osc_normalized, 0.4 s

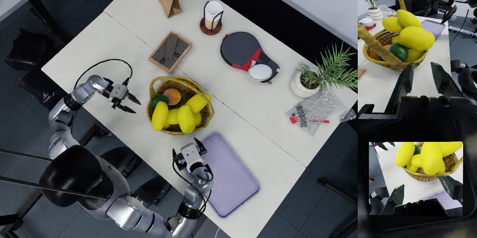R 283 -124 133, 37 79 -50, 92 -39 7, 82. L 273 113 130, 23 -86 -45, -96 -28 5, 34. Camera 146 -216 1075, 20 18 -96, 65 -76 0

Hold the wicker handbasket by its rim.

[0.000, 0.000, 0.000, 0.000, 0.000, 0.000, -1.00, 0.014, -0.035, -0.003, 0.271, -0.214, -0.257, 0.16]
